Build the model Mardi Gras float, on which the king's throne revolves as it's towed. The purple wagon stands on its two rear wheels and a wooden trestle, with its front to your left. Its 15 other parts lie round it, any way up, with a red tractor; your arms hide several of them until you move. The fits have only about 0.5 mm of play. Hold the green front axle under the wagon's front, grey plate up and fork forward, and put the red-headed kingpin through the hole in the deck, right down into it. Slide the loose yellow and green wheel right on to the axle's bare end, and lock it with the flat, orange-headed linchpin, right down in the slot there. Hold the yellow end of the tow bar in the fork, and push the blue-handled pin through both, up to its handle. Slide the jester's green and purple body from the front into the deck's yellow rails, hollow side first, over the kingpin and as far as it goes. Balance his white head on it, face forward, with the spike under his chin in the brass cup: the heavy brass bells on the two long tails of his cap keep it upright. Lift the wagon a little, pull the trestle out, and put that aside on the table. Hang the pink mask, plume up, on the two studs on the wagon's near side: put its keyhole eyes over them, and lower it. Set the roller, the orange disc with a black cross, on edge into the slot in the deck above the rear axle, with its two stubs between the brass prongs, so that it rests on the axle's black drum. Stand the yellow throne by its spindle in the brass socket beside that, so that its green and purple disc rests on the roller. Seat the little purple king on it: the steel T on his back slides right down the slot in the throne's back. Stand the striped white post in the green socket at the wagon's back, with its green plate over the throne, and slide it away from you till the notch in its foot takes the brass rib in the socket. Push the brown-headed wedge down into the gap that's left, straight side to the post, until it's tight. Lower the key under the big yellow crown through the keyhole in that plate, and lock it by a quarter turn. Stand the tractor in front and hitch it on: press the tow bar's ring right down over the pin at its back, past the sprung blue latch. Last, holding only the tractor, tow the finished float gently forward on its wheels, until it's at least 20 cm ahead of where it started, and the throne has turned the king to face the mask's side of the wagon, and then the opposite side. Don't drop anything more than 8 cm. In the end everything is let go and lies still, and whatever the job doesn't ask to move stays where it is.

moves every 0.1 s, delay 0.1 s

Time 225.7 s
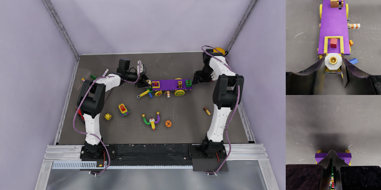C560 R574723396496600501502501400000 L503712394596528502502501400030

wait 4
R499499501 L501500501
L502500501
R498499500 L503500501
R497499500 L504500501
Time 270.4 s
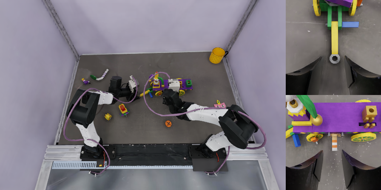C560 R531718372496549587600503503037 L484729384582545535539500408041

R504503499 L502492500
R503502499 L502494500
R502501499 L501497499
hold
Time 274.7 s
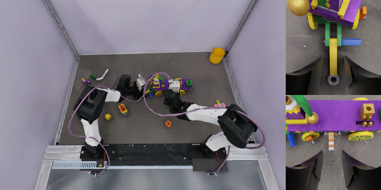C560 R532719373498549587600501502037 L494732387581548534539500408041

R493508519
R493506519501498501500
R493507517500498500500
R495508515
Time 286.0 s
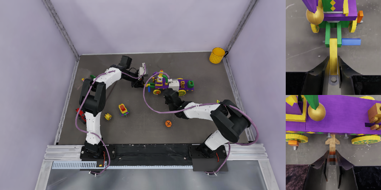C560 R533724375499550587600500501011 L494720394583556501502499400014

R503504467 L498501499
R504505467 L498501499
R505505467
R505505468499503499490
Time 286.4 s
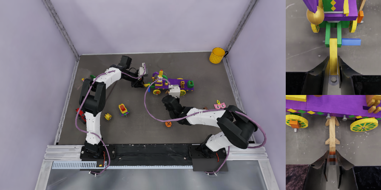C560 R533724365499550587600499502011 L494720395583556501502499400014

R504504468499502499490
R503503469
R503501476499501498490
R503499483
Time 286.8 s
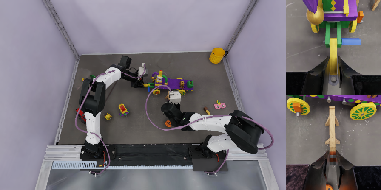C560 R532723356498550587600500502011 L494720394582557501502499400014

R505496488499501496490
R506493489498500495490
R503482490497498495490 L502500501
R499471492497497495490 L502500502501500500490
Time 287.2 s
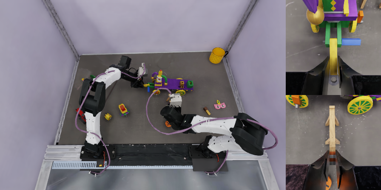C560 R534722351499552586600497503011 L494720394582557501502499400014

R485456493496489497490 L502505502
R475447491495482498490 L501510503502500500490
R455446484495467500490 L500515503
R439447478496454501490 L500518503
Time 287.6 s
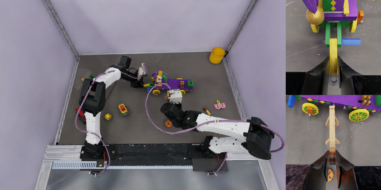C560 R530708350492552585599499510011 L493721394582557501502499400014

R428462475501446502490 L501520503
R423474474506443504490 L501520504
R427497474511447506490 L501519503
R430513474515450509490 L501519503
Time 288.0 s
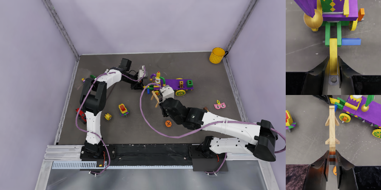C560 R515697345456551574587502550011 L493727394582558501502499400014

R449537478512464507490 L500516502
R464548485508475506490 L500515502501500499490
R475540491505486505490 L500513501
R480530496504491505490 L499512499498500500490
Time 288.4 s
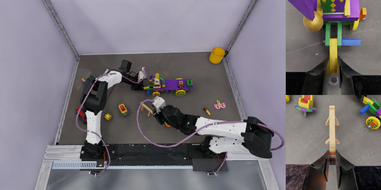C560 R507714339437549560568499573011 L493729395582557502502501400014

R484518498503493504490 L499512498
R487515497501494502490 L499512498
R489508497501494502490 L499512498
R489503497501495503490 L499512498
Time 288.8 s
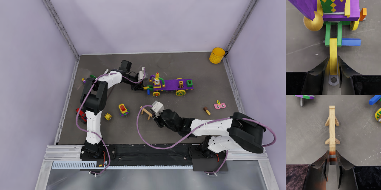C560 R506723338437551558567498574011 L493729395582557502502501400014

R489500497501495503490 L499511498
R490500497501495502490 L498509498
R489500497501494502490 L497507498
R489500497501494502490 L497507498
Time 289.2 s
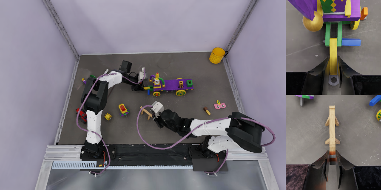C560 R506724338436550559567498575011 L494730395583556502501501400014

R491500497501495502490 L496506498498499502490
R493499497500496501490 L496506498
R496499498 L496506497
R498499498 L496505498
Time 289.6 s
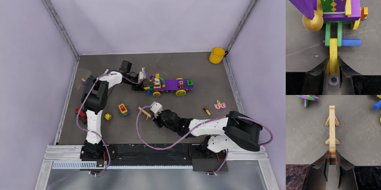C560 R504724338433549556564498577011 L494731395583555501501501400014

L496505498
L497505498
L497505498
L497505498
L497505498
L497504498
L497504498
L498504498
L498504498
L498503498
L498503498
L498503499
L498502499
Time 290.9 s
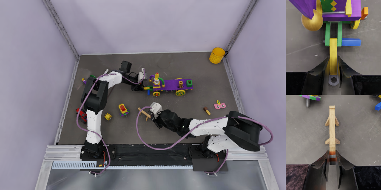C560 R504724337433549555563498578011 L494731395583556501502500400014

L499502499
L499502499
L499502499
L499501499
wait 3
R501498501501500501515 L500501499500500501515
R501496502500500501515 L500501499500500501515
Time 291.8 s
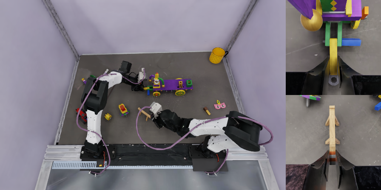C560 R503724337433549555563498578012 L493731395583556501502500400014

R502497502500500501514 L500501498500500500514
R503499502 L505493502502502497500
R507500499500501499500 L502491501502502497500
R511502494499501497500 L498489500501502497500
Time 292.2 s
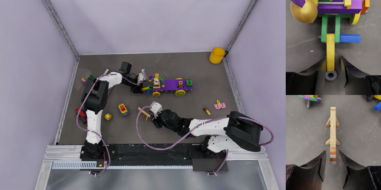C560 R503723337432549555562499578025 L492734393580559501503497400027

R518502491498501496500 L493485499501502497500
R523504488497501495500 L487482498500502498500
R532508484496502492500 L479476500498497502500
R540513480495503489500 L474470502497493505500
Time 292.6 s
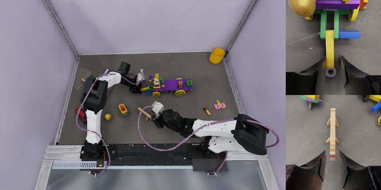C560 R505719336431548555562499578025 L489734393580560499502496400027

R556515485492509485500 L485453509499482513500
R568514493490515482500 L498437516503472519500
R580508504488522481500 L522414521510462517500
R587502511486527481500 L541396525518455512500
